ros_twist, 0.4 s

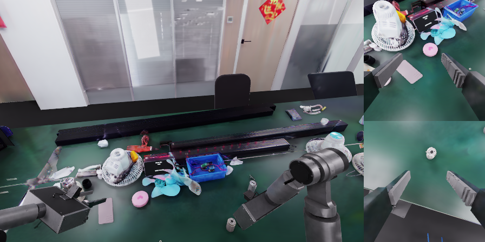R 424 -208 189, 20 10 -98, 45 -89 0, 54. L 496 299 209, 65 -35 -67, -47 -88 0, 59. Base. Head 0 34. Camera 138 -1 758, 83 0 -55, -1 -100 -1

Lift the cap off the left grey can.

right_twist: {linear: {x: 0.000, y: 0.000, z: 0.000}, angular: {x: 0.00, y: 0.00, z: 0.00}}
right_gripper: {position: 0.054}
left_twist: {linear: {x: 0.000, y: 0.000, z: 0.000}, angular: {x: 0.00, y: 0.00, z: 0.00}}
left_gripper: {position: 0.059}
cmd_vel: {linear: {x: 0.048, y: 0.000}, angular: {z: -0.007}}
head: {pan: 0.00, tilt: 0.00}
